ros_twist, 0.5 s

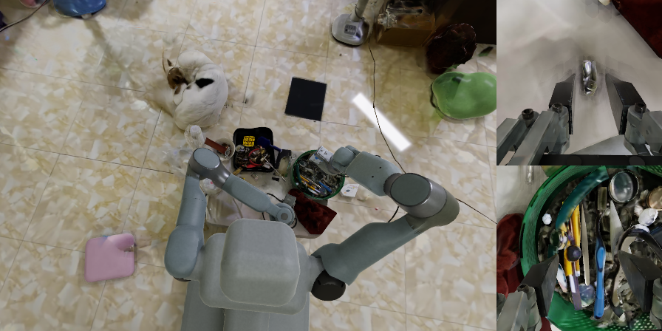R 421 -257 122, 9 15 -99, 86 -52 0, 54. L 224 -144 19, 12 -17 -98, -35 -93 12, 26. Camera 35 29 1311, 32 2 -95, 9 -100 1

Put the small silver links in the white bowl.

right_twist: {linear: {x: 0.000, y: 0.000, z: 0.000}, angular: {x: 0.00, y: 0.00, z: 0.00}}
right_gripper: {position: 0.055}
left_twist: {linear: {x: 0.001, y: 0.001, z: -0.006}, angular: {x: 0.00, y: 0.00, z: 0.00}}
left_gripper: {position: 0.000}
